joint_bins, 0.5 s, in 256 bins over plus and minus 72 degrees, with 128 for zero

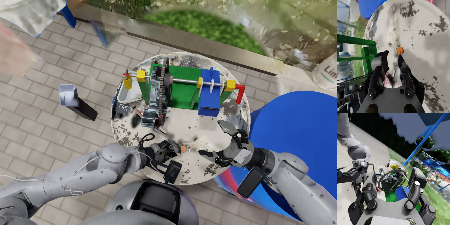R joints -4 -17 -14 -114 -59 -11 -53, 336 -83 309, 8 96 27, 80 -23 55, 90. L joints 80 -54 -47 -129 106 -40 -29, 304 -9 75, 41 -69 -60, -77 9 -64, 23. Camera 233 -4 805, 27 8 -96, 28 -96 0

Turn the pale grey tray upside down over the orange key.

128 128 128 128 128 128 128 191 157 146 105 118 106 156 128 51
